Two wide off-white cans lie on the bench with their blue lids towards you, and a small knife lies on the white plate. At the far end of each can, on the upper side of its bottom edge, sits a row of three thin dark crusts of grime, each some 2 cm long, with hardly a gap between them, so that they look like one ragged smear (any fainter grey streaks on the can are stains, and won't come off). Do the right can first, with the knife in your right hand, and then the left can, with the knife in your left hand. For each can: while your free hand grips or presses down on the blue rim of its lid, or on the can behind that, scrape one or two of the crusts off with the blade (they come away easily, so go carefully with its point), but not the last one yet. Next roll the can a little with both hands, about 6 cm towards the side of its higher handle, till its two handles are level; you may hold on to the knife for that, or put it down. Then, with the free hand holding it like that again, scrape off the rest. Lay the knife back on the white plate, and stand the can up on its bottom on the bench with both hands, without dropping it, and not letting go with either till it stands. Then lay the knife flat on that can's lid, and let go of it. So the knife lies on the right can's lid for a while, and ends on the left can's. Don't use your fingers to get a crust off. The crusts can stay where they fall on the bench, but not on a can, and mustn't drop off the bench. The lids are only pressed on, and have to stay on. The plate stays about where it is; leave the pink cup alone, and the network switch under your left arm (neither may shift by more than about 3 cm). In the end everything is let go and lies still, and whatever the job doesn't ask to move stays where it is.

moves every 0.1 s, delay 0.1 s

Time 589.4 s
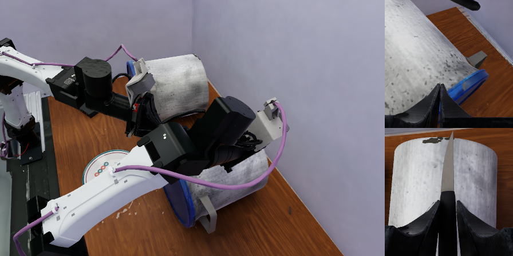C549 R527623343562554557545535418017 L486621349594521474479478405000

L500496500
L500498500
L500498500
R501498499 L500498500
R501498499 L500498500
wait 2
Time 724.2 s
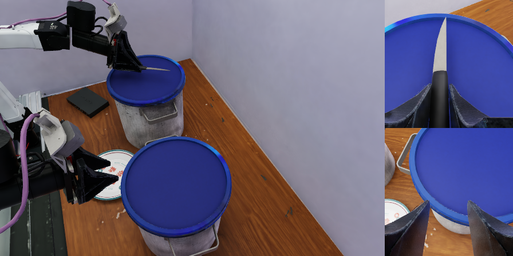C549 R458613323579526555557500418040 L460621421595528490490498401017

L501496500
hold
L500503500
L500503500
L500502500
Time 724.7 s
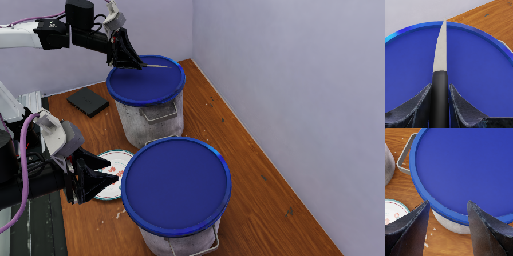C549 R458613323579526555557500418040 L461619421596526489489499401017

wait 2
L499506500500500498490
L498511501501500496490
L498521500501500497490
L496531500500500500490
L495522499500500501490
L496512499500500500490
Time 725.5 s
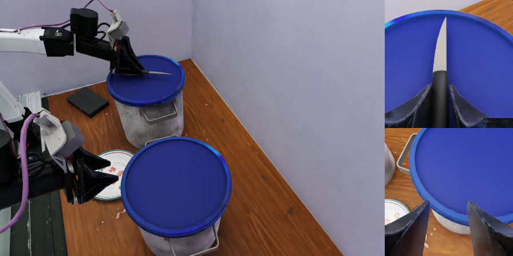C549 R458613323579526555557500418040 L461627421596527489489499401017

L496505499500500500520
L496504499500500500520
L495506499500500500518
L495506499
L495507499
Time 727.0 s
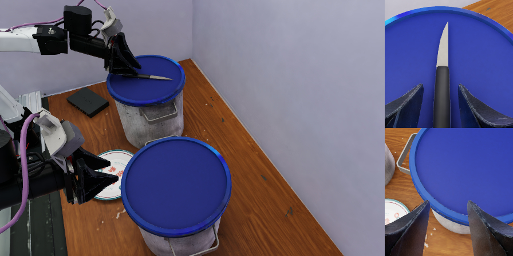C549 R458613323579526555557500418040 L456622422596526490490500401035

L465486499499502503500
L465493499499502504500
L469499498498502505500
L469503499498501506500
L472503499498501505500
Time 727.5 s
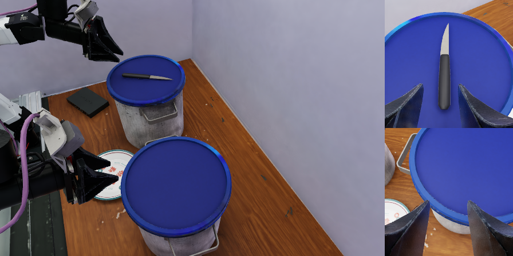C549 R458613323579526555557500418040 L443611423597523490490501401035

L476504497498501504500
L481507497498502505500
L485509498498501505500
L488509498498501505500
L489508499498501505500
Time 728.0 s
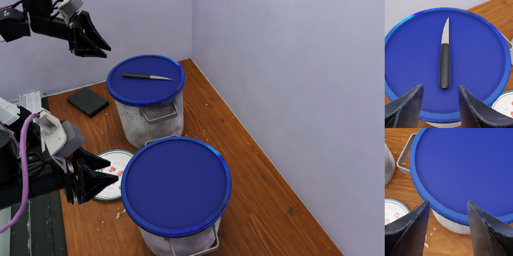C549 R458613323579526555557500418040 L435608424597522491490502401035

L489507498498501505500
L491507499498501505500
L496509499497501505500
L501510500497501505500
L502509500497500504500
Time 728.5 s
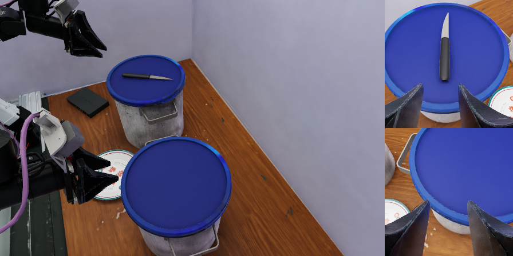C549 R458613323579526555557500418040 L432608424597523490490502401035

L502509500498500504500
L502509500498500504500
L502509500498500504500
L502509500498500504500
L502509500498500504500
L502508500498500504500
L502507500498500504500
L501504500
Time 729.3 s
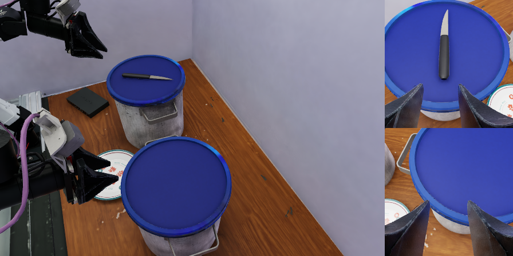C549 R458613323579526555557500418040 L433610424596525490490500401035

hold
L500495499
L500492500
L500492500
L500493501
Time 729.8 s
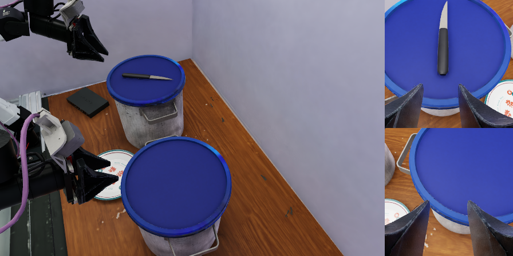C549 R458613323579526555557500418040 L433612424595528489490498401035

L500496501
hold
hold
hold
hold
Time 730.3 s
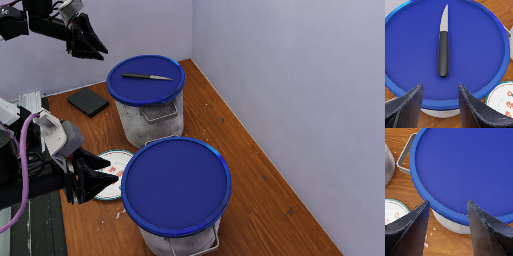C549 R458613323579526555557500418040 L433611424596527490490499401035

hold
hold
hold
hold
hold
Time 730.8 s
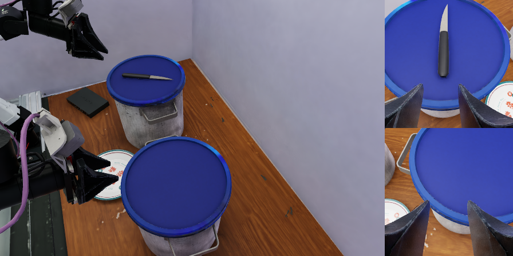C549 R458613323579526555557500418040 L433611424596527490490499401035

hold
hold
hold
hold
hold
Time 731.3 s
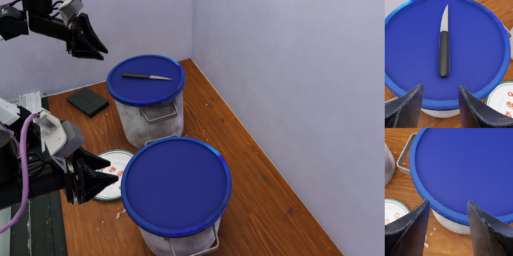C549 R458613323579526555557500418040 L433611424596527490490499401035

done
